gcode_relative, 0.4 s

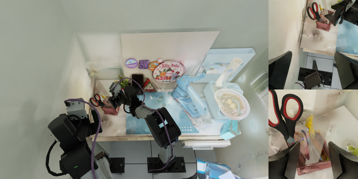R 372 154 125, 42 87 -26, 90 -44 -1, 57. L 141 205 352, 82 13 -56, 15 -99 0, 87. Camera -84 -14 985, 51 2 -86, -1 -100 -2

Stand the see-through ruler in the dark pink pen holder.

T1 G91 G1 X-19.6 Y-32.3 Z13.2 A-0.3 B0.5 C-0.1 S57.7
T2 G91 G1 X0.0 Y0.0 Z0.0 A0.0 B0.0 C0.0 S87.0
